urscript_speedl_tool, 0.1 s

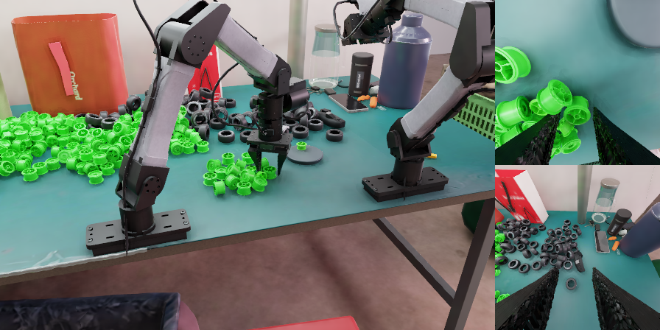R 281 260 1169, -24 58 77, 96 1 29, 49. L 54 525 937, 0 100 0, 97 0 -26, 49. Camera 547, 0 48 88, 100 0 0

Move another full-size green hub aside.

speedl(in_tool([0.000, 0.000, 0.000, 0.00, 0.00, 0.00]), a=5) # right
rq_move(120) # right
speedl(in_tool([0.016, 0.009, 0.002, -0.02, -0.06, 0.00]), a=5) # left
rq_move(187) # left
